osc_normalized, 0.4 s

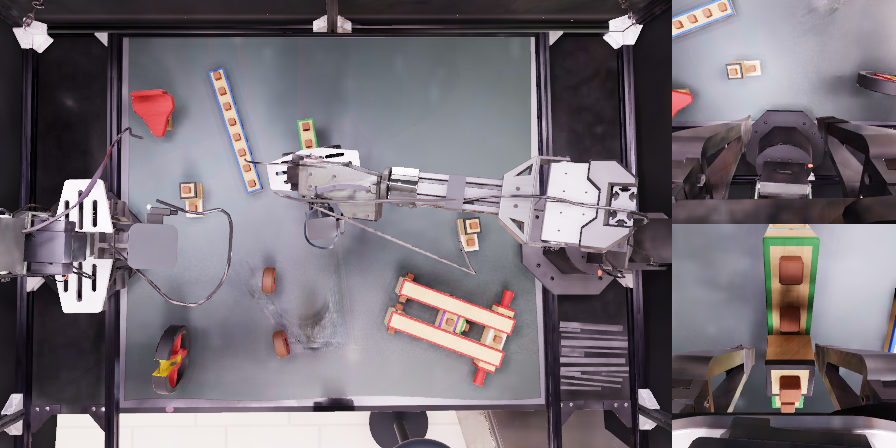R 150 33 71, 26 4 -96, -15 99 0, 46. L 0 280 267, 0 0 -100, -100 0 0, 54. Camera 0 -1 846, 4 -1 -100, -1 -100 1

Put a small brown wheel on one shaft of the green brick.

[-0.158, 0.003, 0.212, 0.011, -0.009, 0.134, -1.00, 0.076, -0.105, 0.282, 0.028, 0.049, 0.161, -1.00]
